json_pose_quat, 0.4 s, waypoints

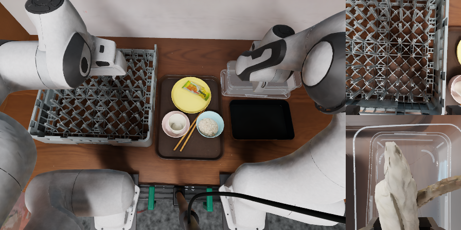R 477 -321 97, 0 0 -100, 100 -2 0, 24. L 337 261 338, 1 0 -100, 1 -100 0, 78. Camera 15 27 911, 32 0 -95, 0 -100 0
{"right": {"position": [0.477, -0.321, 0.097], "rotation": [0.000, -0.715, -0.699, 0.003], "gripper": 0.024}, "left": {"position": [0.337, 0.261, 0.338], "rotation": [0.000, 1.000, 0.006, 0.007], "gripper": 0.078}}

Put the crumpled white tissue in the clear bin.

{"right": {"position": [0.480, -0.320, 0.073], "rotation": [-0.001, -0.708, -0.706, -0.003], "gripper": 0.000}}
